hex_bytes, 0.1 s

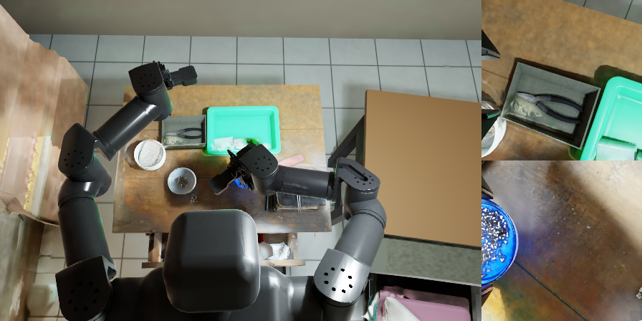R 24 1216 318, 0 100 -1, -61 1 79, 82. L -244 1092 521, 0 100 0, 35 0 -94, 50. Camera 1259, 1 95 30, 100 -1 0

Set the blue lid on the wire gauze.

8027FB8108008008009D180080080080080080087D
